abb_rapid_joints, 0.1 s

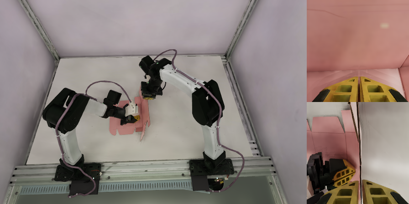R joints 36 117 101 -64 -13 35, 330 -16 125, 1 29 -96, 5 -96 -29, 1. L joints -26 109 43 8 46 49, 269 37 15, 0 -80 -59, -100 0 1, 0. Camera -179 -23 900, 53 -3 -85, -4 -100 1
T_ROB_R: MoveAbsJ [36.5,116.5,101.2,-63.6,-12.9,34.5], vmax, fine, tool0;
T_ROB_R: g_MoveTo 1.4;
T_ROB_L: MoveAbsJ [-26.2,109.3,43.0,7.6,46.2,49.5], vmax, fine, tool0;
T_ROB_L: g_MoveTo 0.0;

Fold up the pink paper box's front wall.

T_ROB_R: MoveAbsJ [38.1,120.3,108.3,-70.3,-8.0,38.0], vmax, fine, tool0;
T_ROB_R: g_MoveTo 0.0;
T_ROB_L: MoveAbsJ [-26.6,109.5,43.4,6.5,44.7,49.7], vmax, fine, tool0;
